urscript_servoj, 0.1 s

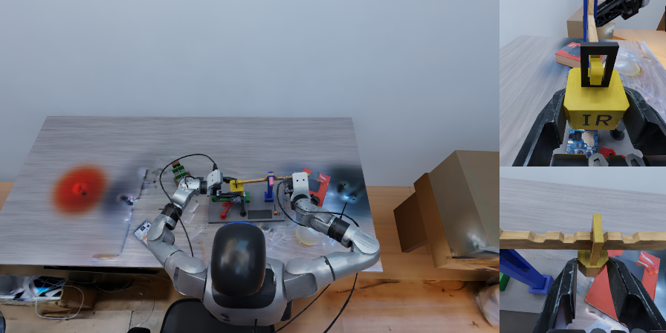R joints -55 -82 58 -33 102 9 -46, 345 -162 160, 86 8 -50, 11 -99 3, 26. L joints -54 54 -48 21 -56 -2 -62, 329 42 145, 10 -97 -22, -99 -11 0, 46. Camera -99 -28 1049, 50 3 -87, 2 -100 -2
servoj([-0.9531, -1.4314, 1.0141, -0.5779, 1.7796, 0.1617, -0.8076]) # right
rq_move(175) # right
servoj([-0.9388, 0.9397, -0.8372, 0.3631, -0.9776, -0.0268, -1.0875]) # left
rq_move(112) # left

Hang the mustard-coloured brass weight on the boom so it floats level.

servoj([-0.9297, -1.4206, 1.0204, -0.5684, 1.7585, 0.1357, -0.7886]) # right
rq_move(255) # right
servoj([-0.9440, 0.9507, -0.8447, 0.3458, -0.9649, -0.0169, -1.0775]) # left
rq_move(250) # left
